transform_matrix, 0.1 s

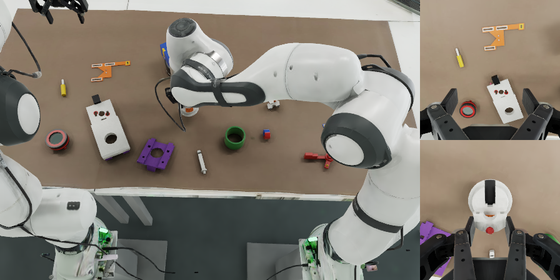R 409 80 110, 2 0 -100, 25 -97 1, 44. L 554 443 306, -4 1 -100, 7 -100 -1, 88. Camera -181 9 1031, 44 0 -90, 3 -100 2
right matrix: 0.969 0.248 0.015 0.409 0.248 -0.969 -0.003 0.080 0.014 0.007 -1.000 0.110; gripper: 0.044
left matrix: 0.997 0.068 -0.037 0.554 0.068 -0.998 0.007 0.443 -0.037 -0.010 -0.999 0.306; gripper: 0.088

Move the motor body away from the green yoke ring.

right matrix: 0.880 0.476 0.002 0.420 0.476 -0.880 -0.002 0.101 0.001 0.003 -1.000 0.107; gripper: 0.004
